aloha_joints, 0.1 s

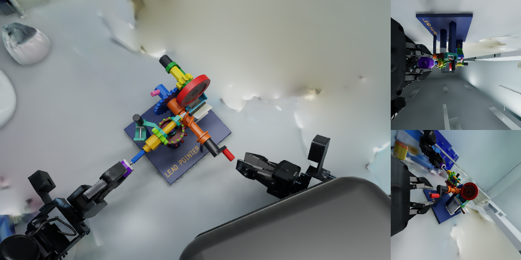R joints 43 -47 27 -121 -60 -11 3, 228 -113 136, 72 61 -33, 25 -68 -69, 36. L joints -52 67 -114 -97 131 9 -56, 308 165 182, 38 -92 2, -1 2 100, 31. Camera 164 42 907, 23 -9 -97, -36 -93 0
[-0.909, 1.174, -1.987, -1.701, 2.288, 0.153, -0.984, 0.29, 0.756, -0.812, 0.466, -2.110, -1.039, -0.199, 0.047, 0.34]

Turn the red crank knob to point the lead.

[-0.909, 1.174, -1.987, -1.700, 2.288, 0.153, -0.984, 0.06, 0.736, -0.800, 0.473, -2.103, -1.037, -0.185, 0.041, 0.33]
